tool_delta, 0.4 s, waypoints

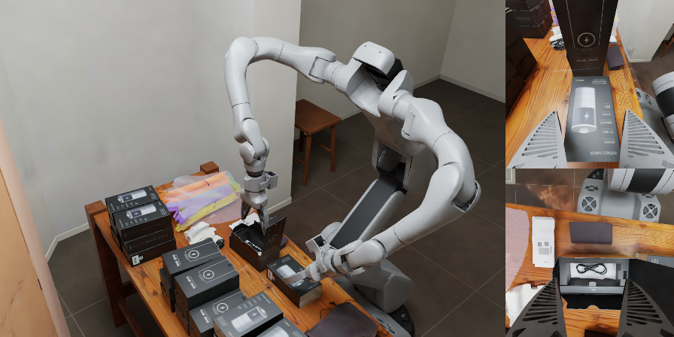R 9 1220 1409, 0 100 0, 66 0 -75, 115. L 162 1257 1209, -40 75 53, 80 0 59, 113. Base. Head 0 49. Camera 1353, 0 56 83, 100 0 0

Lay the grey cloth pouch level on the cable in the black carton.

R591506493500501500501 L500500500500500500502 B500500500
